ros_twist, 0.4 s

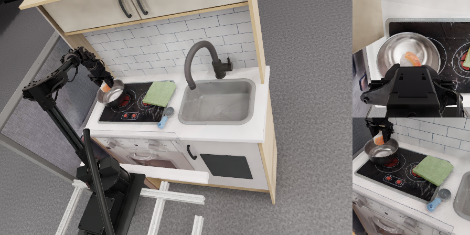R 339 157 155, 0 -1 -100, 3 -100 1, 31. Camera -185 -509 764, 49 43 -76, 25 -90 -34

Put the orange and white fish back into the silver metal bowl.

twist: {linear: {x: 0.001, y: -0.005, z: 0.001}, angular: {x: 0.00, y: 0.00, z: 0.00}}
gripper: {position: 0.000}
